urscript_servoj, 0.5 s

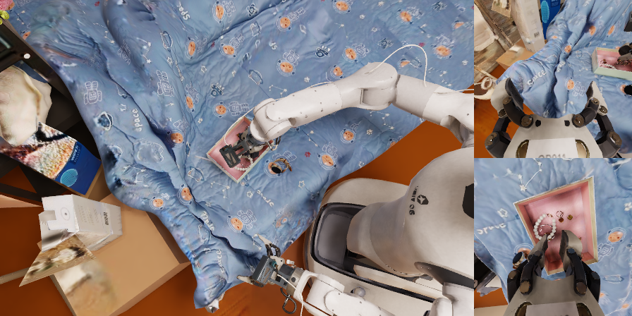R joints -27 -68 19 -63 -31 -10 67, 569 -78 84, 28 25 -93, 77 -64 6, 22. L joints 113 -80 -88 -122 79 -3 -26, 450 239 184, 95 -14 -29, -15 -99 0, 126. Camera 473 236 1236, 9 -24 -97, -94 -33 0
servoj([-0.4715, -1.1937, 0.3233, -1.1054, -0.5429, -0.1830, 1.1701]) # right
rq_move(211) # right
servoj([1.9698, -1.3974, -1.5396, -2.1334, 1.3828, -0.0457, -0.4600]) # left
rq_move(0) # left

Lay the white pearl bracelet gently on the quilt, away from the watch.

servoj([-0.4575, -1.2278, 0.3220, -1.0386, -0.5457, -0.2089, 1.1557]) # right
rq_move(210) # right
